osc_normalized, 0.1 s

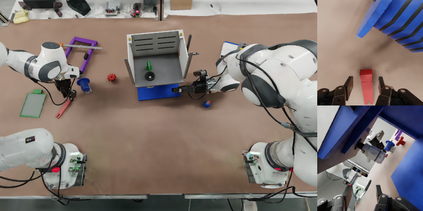R 347 -64 104, -17 98 6, 52 14 -84, 44. L 334 567 34, -36 20 -91, -49 -87 0, 46. Camera -51 23 935, 35 0 -94, 0 -100 -1

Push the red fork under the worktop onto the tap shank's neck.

[0.000, 0.000, 0.000, 0.000, 0.000, 0.000, -0.03, 0.000, 0.000, 0.000, 0.000, 0.000, 0.000, -0.05]
